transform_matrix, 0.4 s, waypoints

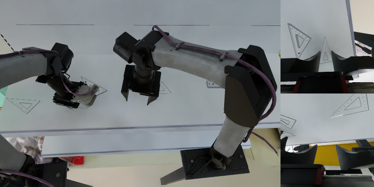R 218 -54 87, 6 5 -100, -24 -97 -6, 71. L 256 184 17, -16 -34 -93, -90 43 0, 40. Camera -82 3 713, 45 -9 -89, -10 -99 5
right matrix: 0.968 -0.245 0.055 0.218 -0.247 -0.968 0.047 -0.054 0.042 -0.059 -0.997 0.087; gripper: 0.071
left matrix: -0.398 -0.902 -0.165 0.256 -0.837 0.431 -0.336 0.184 0.375 0.004 -0.927 0.017; gripper: 0.040

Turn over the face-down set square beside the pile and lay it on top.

right matrix: 0.968 -0.245 0.055 0.218 -0.247 -0.968 0.048 -0.053 0.041 -0.060 -0.997 0.087; gripper: 0.072
left matrix: -0.404 -0.899 -0.170 0.256 -0.837 0.438 -0.327 0.186 0.368 0.010 -0.930 0.011; gripper: 0.026
